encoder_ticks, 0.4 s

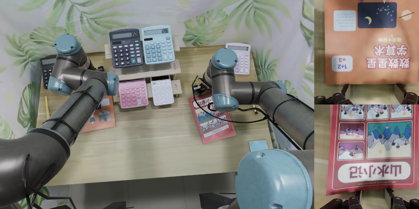R joints 85 -70 117 -138 -90 -14, 530 -216 13, 3 1 -100, -17 99 0, 44. L joints 76 -59 100 -133 -89 -20, 635 284 7, 4 1 -100, -10 100 0, 79. Camera 192 27 922, 31 -3 -95, -9 -100 0
3015,1251,3377,475,1027,1884,44,2909,1372,3190,535,1033,1822,79

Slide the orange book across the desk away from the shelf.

3001,1208,3444,451,1027,1876,44,2897,1330,3259,515,1028,1804,79
